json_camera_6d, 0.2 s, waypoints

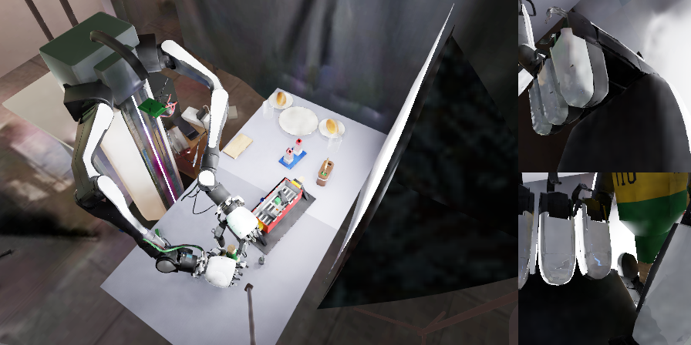R -93 305 1162, 43 -34 84, -87 -41 28, 63, tips 31 113 74, 33 25 81, 22 74 4, 40 70 -7, 51 71 -24. L -95 254 1098, -44 90 0, 86 42 -28, 46, tips 34 -104 84, 35 -32 87, 20 -70 21, 33 -71 6, 48 -69 -7. Camera 1161, 0 -56 -83
{"right": {"position": [-0.093, 0.305, 1.162], "rotation": [-0.250, 0.845, 0.472, -0.867, -0.412, 0.279], "gripper": 0.063, "thumb": [0.031, 0.113, 0.074], "index": [0.033, 0.025, 0.081], "middle": [0.022, 0.074, 0.004], "ring": [0.040, 0.070, -0.007], "little": [0.051, 0.071, -0.024]}, "left": {"position": [-0.095, 0.254, 1.098], "rotation": [0.254, 0.126, 0.959, 0.864, 0.417, -0.283], "gripper": 0.046, "thumb": [0.034, -0.104, 0.084], "index": [0.035, -0.032, 0.087], "middle": [0.020, -0.070, 0.021], "ring": [0.033, -0.071, 0.006], "little": [0.048, -0.069, -0.007]}}

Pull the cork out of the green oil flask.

{"right": {"position": [-0.093, 0.304, 1.164], "rotation": [-0.244, 0.842, 0.482, -0.868, -0.411, 0.279], "gripper": 0.070, "thumb": [0.031, 0.113, 0.074], "index": [0.033, 0.025, 0.080], "middle": [0.022, 0.074, 0.004], "ring": [0.040, 0.070, -0.007], "little": [0.051, 0.071, -0.024]}, "left": {"position": [-0.095, 0.254, 1.098], "rotation": [0.254, 0.126, 0.959, 0.864, 0.417, -0.283], "gripper": 0.052, "thumb": [0.034, -0.103, 0.084], "index": [0.035, -0.033, 0.086], "middle": [0.020, -0.070, 0.021], "ring": [0.033, -0.071, 0.006], "little": [0.048, -0.069, -0.007]}}
